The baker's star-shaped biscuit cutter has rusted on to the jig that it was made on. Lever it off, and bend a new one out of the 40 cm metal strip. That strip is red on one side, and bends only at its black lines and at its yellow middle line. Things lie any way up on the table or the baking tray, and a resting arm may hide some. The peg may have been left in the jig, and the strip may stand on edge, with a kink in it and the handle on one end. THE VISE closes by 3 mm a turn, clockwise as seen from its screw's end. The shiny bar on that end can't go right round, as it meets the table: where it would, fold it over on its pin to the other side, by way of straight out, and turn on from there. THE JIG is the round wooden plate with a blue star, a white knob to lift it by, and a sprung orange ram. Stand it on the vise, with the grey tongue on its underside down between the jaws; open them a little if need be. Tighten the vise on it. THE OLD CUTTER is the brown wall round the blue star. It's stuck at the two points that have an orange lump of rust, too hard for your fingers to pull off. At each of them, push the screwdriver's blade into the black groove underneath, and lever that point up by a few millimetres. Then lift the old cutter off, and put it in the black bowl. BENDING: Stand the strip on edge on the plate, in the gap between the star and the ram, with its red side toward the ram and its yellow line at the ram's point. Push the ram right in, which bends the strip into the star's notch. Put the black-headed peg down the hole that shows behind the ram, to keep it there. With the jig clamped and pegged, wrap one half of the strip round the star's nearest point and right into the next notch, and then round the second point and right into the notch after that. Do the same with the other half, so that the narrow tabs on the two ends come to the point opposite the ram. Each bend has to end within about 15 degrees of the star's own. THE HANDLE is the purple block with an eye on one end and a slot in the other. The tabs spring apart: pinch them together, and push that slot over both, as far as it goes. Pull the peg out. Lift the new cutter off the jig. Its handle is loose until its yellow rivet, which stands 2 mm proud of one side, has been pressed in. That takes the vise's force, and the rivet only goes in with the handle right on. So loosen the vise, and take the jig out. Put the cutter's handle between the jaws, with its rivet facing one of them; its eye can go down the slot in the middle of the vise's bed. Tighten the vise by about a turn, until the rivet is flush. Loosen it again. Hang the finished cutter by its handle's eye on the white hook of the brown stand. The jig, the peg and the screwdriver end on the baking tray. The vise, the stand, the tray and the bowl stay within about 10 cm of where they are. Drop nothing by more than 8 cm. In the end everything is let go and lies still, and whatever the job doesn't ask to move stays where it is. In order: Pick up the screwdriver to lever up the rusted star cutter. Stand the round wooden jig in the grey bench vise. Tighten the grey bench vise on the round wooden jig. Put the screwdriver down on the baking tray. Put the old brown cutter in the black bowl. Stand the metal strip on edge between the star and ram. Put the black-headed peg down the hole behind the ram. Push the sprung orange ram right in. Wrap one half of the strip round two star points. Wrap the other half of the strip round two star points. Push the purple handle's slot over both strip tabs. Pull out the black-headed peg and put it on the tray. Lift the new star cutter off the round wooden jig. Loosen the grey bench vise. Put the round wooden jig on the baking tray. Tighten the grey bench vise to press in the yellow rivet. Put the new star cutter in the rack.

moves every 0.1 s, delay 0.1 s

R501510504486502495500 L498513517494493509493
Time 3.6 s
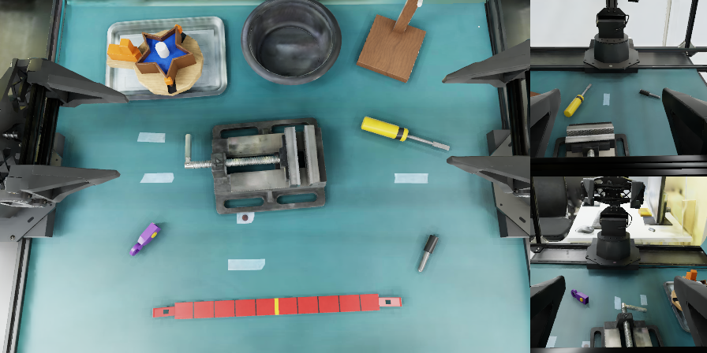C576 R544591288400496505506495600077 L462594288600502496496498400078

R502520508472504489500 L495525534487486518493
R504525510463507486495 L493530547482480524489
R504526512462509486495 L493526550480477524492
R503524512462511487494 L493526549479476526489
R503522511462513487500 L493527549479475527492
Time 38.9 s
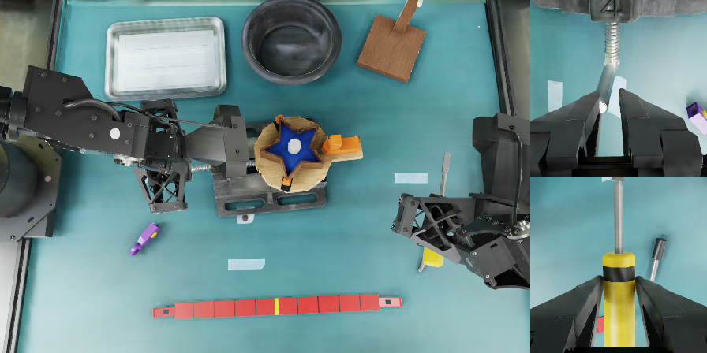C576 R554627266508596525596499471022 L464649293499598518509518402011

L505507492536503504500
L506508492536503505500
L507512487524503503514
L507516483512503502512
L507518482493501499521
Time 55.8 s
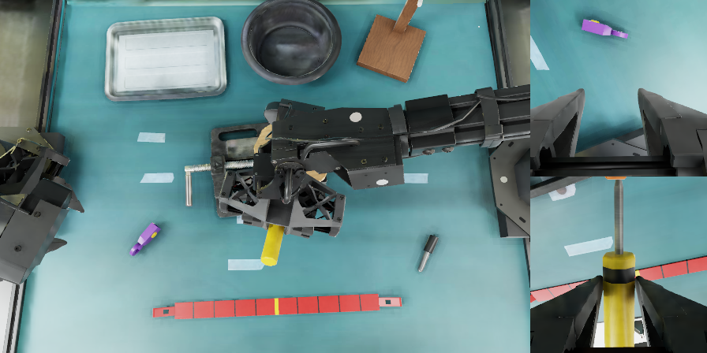C576 R501641266497598482597499476022 L435626268524596488458499409040

R496517475527498495490
R495507467517497497490
R495484468509497499490
R497466471505497500490
R498454482502494500490
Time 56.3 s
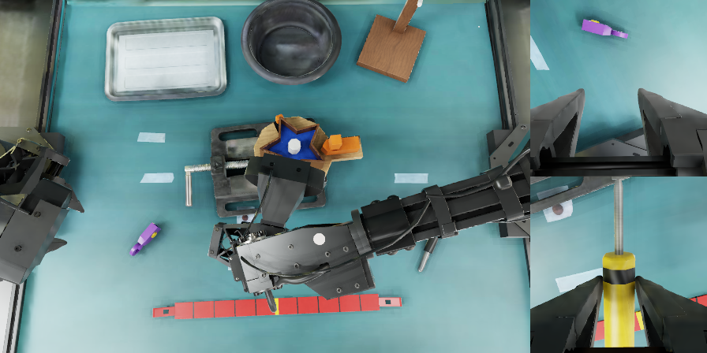C576 R499646260507599515597497476022 L435626268524596488458499409040

R500451489501490500490
R502464497498476497490
R503474503495465495490
R503481507492459495490
R502482511491458495490
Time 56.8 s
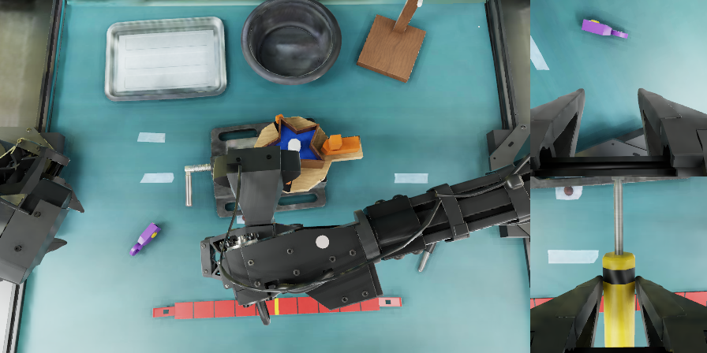C576 R500636261510598516599489510022 L435626268524596488458499409040

R504485510491457495490
R505487509492456495490
R506487508491456496490
R505487508490457497490
R505487508490457498490
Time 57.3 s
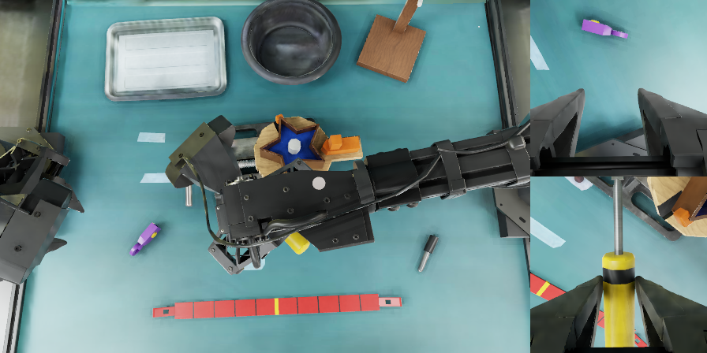C576 R502635270512599509567485573022 L435626268524596488458499409040

R504487509490457499490
R504487508490457500490
R504487508490457500490
R503487508489456501490
R503488508489456502490
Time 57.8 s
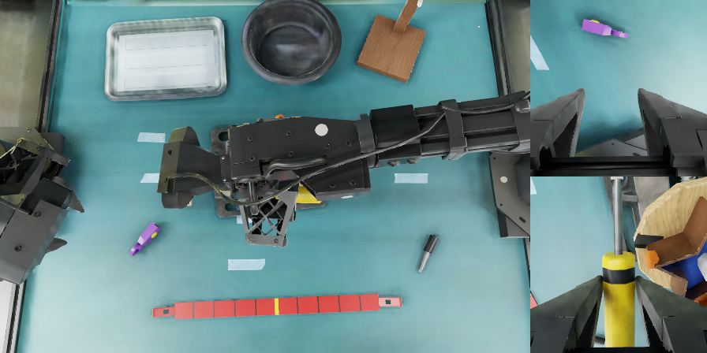C576 R504634279513599503503497600022 L435626268524596488458499409040

R503488509489457503490
R503488508489457503490
R503488507489457504490
R502487507489457504490
R502488507489457505490
